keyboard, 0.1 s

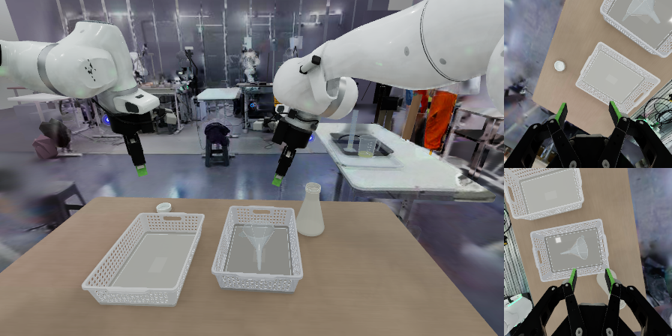R 75 314 663, -31 95 5, 24 3 97, 64. L -309 265 634, 0 99 17, 49 15 -86, 88. Camera 532, 0 39 92, 100 1 0

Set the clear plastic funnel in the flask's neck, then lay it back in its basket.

R> a4 f7 s3 k4 q1 j1 x32
